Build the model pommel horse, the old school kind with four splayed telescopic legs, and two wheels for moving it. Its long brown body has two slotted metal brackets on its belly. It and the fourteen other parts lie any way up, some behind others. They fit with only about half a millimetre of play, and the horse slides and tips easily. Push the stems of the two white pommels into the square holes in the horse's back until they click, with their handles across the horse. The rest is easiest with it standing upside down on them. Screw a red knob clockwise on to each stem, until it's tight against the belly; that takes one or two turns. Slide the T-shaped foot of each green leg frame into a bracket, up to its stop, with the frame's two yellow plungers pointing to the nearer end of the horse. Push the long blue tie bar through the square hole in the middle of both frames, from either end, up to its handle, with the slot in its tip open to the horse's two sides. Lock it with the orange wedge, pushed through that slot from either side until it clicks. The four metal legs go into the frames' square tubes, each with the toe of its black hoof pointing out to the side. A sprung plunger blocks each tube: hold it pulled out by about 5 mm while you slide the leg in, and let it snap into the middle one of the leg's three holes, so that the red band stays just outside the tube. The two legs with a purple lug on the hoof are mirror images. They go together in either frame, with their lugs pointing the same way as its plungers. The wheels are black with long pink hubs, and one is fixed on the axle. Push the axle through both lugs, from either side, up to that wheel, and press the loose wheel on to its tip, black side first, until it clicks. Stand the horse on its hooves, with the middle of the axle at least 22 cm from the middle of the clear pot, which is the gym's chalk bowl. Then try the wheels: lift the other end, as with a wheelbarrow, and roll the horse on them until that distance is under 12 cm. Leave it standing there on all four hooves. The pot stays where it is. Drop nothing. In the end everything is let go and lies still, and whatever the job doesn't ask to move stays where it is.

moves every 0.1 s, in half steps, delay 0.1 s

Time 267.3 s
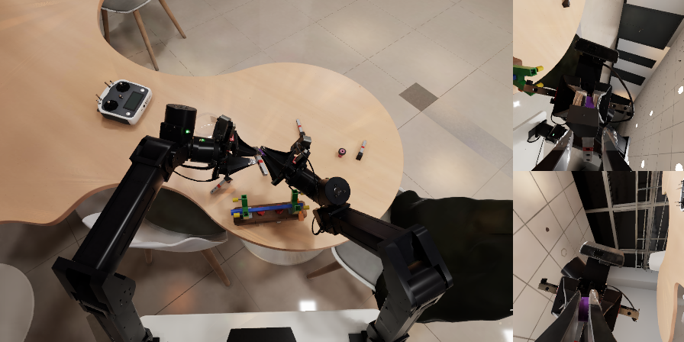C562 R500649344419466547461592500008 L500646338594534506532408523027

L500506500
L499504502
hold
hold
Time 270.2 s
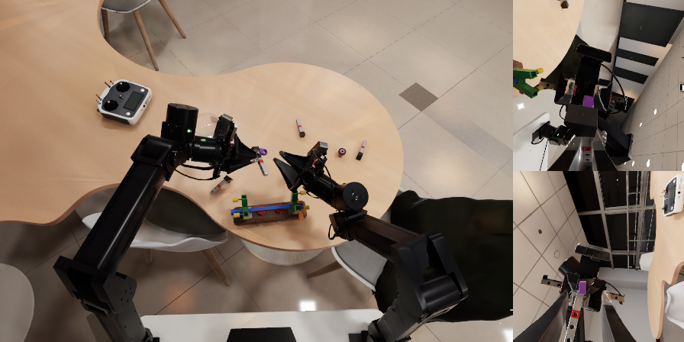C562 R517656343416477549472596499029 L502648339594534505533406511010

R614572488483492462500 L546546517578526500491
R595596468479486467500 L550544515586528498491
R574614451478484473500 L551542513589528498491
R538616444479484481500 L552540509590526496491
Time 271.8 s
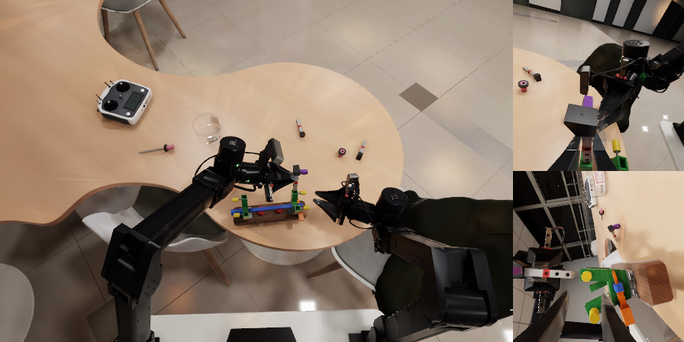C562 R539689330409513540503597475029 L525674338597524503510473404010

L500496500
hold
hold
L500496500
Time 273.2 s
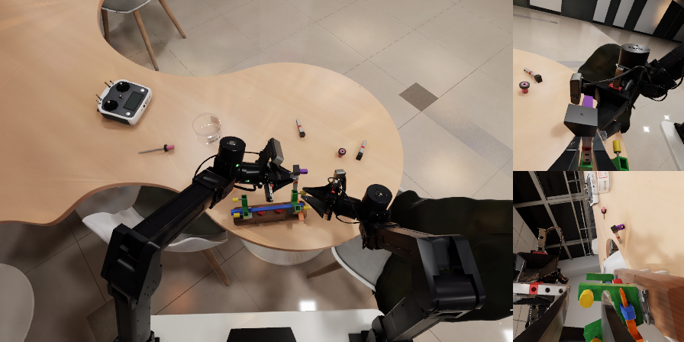C562 R530690334408511538502597477029 L525673338597524503510474404010

R501504506
R501504506
R501504506
hold
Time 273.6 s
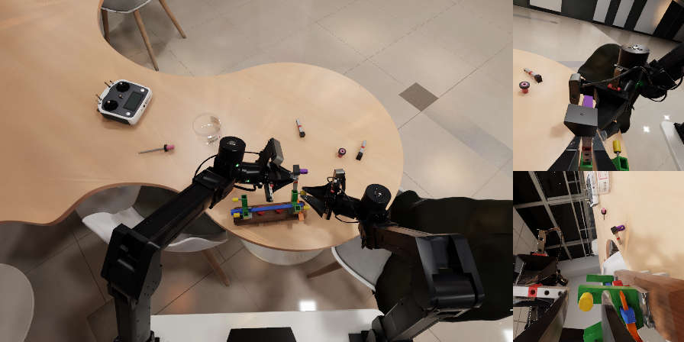C562 R530690334409512539502597476029 L525673338597524503510474404010

hold
hold
hold
R500500500502500501470
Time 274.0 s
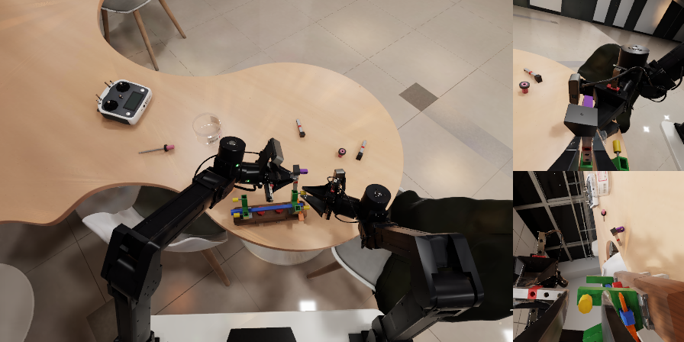C562 R530690335409512540502597476029 L525673338597524503510474404010

R500500500502500501470
R498500499500500500483
R499500497500498500489
R501500498500498500489
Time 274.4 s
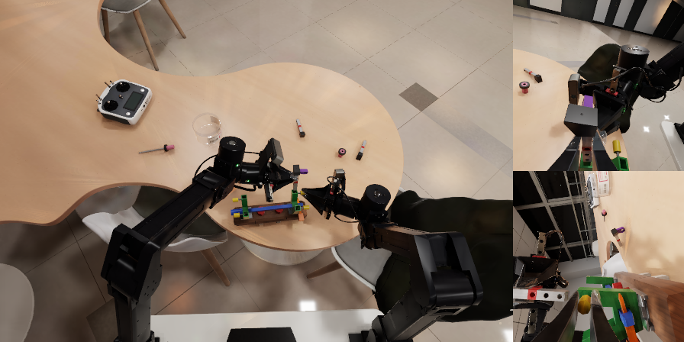C562 R530690335409511540502597477011 L525673338597524503510474404010

R499498497500498500489
hold
hold
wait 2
L501502498503498499491
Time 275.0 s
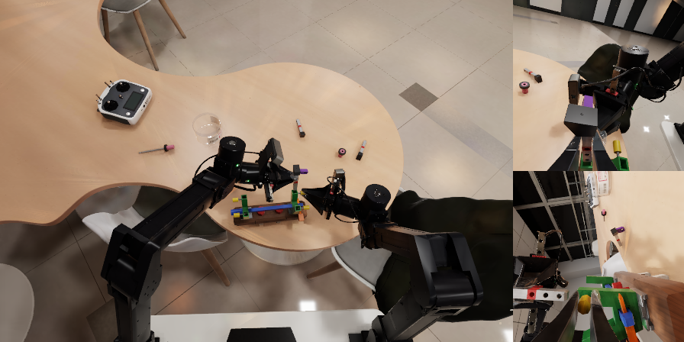C562 R530690335409511539502597477011 L525673338597524503510474404010

L499504497506496499491
L501508496
L499512497
L498512499
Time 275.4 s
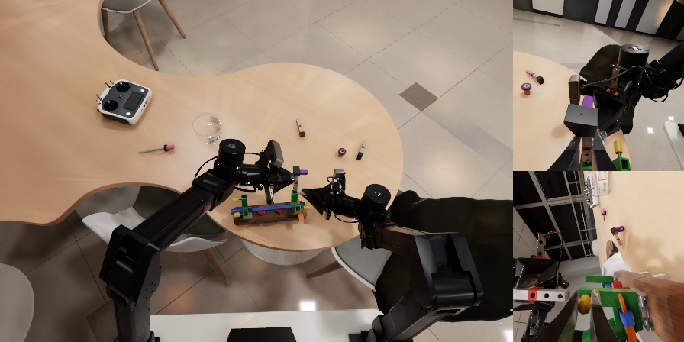C562 R530690334409511539502597476011 L526674337597523505511476403010

L500510500
L500510500
L499512497
L499514497
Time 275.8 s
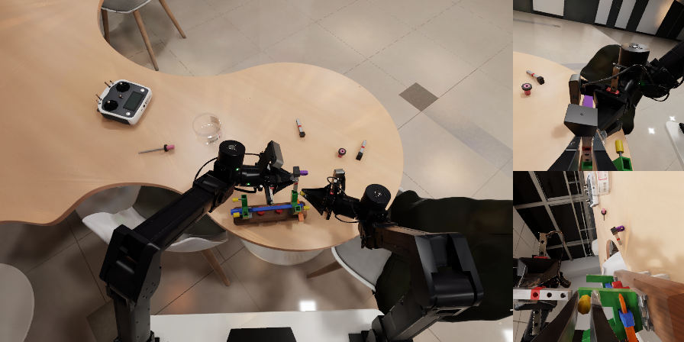C562 R530690334409511539502597477011 L526675337597523506511477403010

L501514498
L500512500
L499516497
L499518497
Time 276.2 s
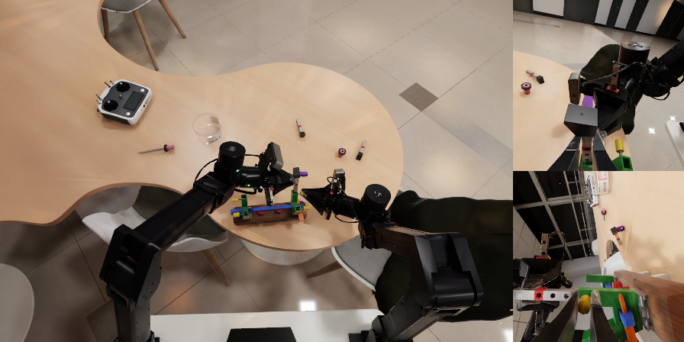C562 R530690334409511539502597477011 L526675337597523506511477403010

L501516498
L500512500
L500512500
L500514500
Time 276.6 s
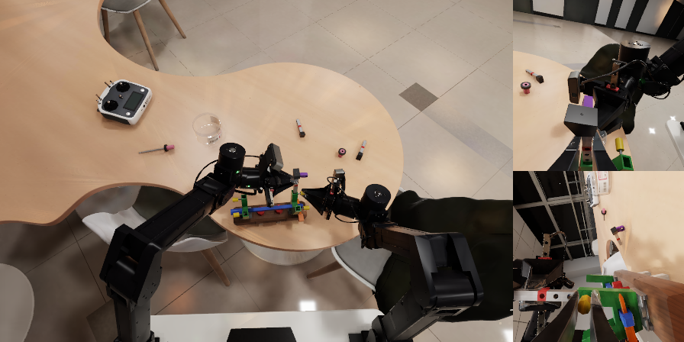C562 R530690334409511539502597477011 L526676337597523506511477403010

L500512500
L500512500
L500510500
L500508500
L500508500
L500508500
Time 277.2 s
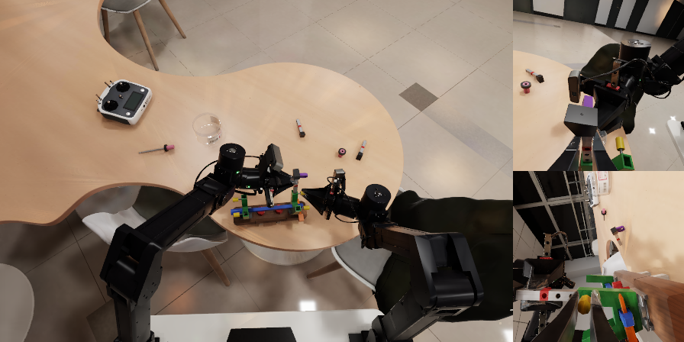C562 R530690334409511539502597476011 L526676337597523506511477403010

L500506500
L500504500
L500504500
L500504500
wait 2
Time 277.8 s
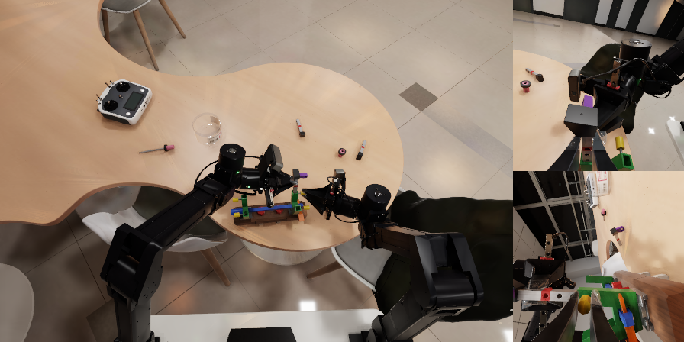C562 R530690335409511539502597477011 L526678337597524505511476404010

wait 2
R504500501
R509500501
R512500501
R513500502
